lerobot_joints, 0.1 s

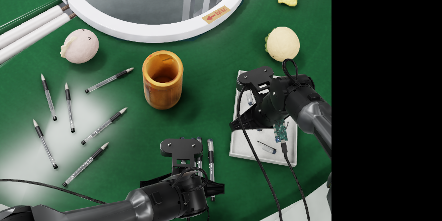R joints 8 108 -70 1 47 -12, 380 -236 58, 18 3 -98, -35 94 -4, 24. L joints -67 116 -81 21 53 -75, 233 -53 54, 34 -1 -94, 3 100 0, 14. Camera 7 -9 850, 45 -1 -89, 0 -100 2
{"right_j1.pos": 7.6, "right_j2.pos": 107.6, "right_j3.pos": -70.2, "right_j4.pos": 1.4, "right_j5.pos": 46.9, "right_j6.pos": -12.3, "right_grip.pos": 29, "left_j1.pos": -66.7, "left_j2.pos": 115.5, "left_j3.pos": -81.0, "left_j4.pos": 21.2, "left_j5.pos": 53.4, "left_j6.pos": -75.0, "left_grip.pos": 17}

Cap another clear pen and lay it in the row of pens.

{"right_j1.pos": 8.5, "right_j2.pos": 108.0, "right_j3.pos": -69.3, "right_j4.pos": -1.9, "right_j5.pos": 43.8, "right_j6.pos": -1.0, "right_grip.pos": 31, "left_j1.pos": -60.9, "left_j2.pos": 109.4, "left_j3.pos": -73.2, "left_j4.pos": 15.8, "left_j5.pos": 51.2, "left_j6.pos": -59.1, "left_grip.pos": 24}
